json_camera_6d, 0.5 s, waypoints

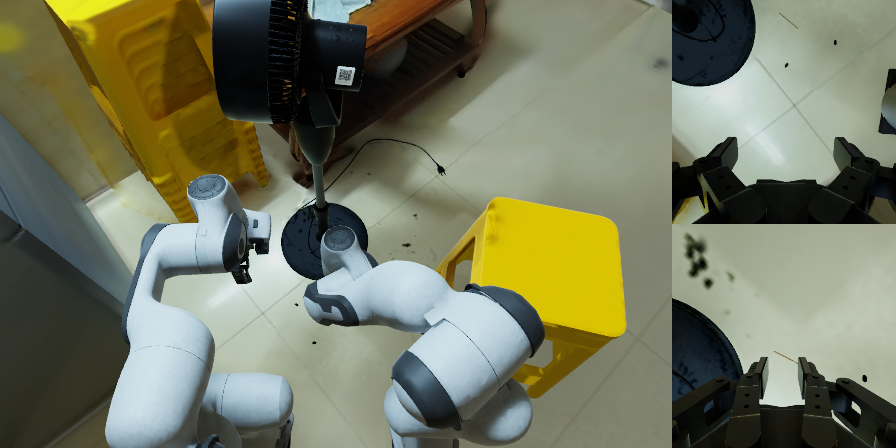R 13 189 1185, 2 48 88, -12 87 -48, 28. L -218 98 1029, 5 51 86, 4 86 -51, 85. Camera 1243, -2 -50 -86
{"right": {"position": [0.013, 0.189, 1.185], "rotation": [0.993, 0.096, -0.072, -0.119, 0.871, -0.477], "gripper": 0.028}, "left": {"position": [-0.218, 0.098, 1.029], "rotation": [0.998, -0.059, -0.023, 0.039, 0.859, -0.511], "gripper": 0.085}}

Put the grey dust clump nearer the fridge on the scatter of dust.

{"right": {"position": [-0.123, 0.231, 1.252], "rotation": [0.985, 0.139, -0.106, -0.174, 0.853, -0.492], "gripper": 0.028}, "left": {"position": [-0.218, 0.098, 1.029], "rotation": [0.998, -0.059, -0.023, 0.039, 0.859, -0.511], "gripper": 0.085}}
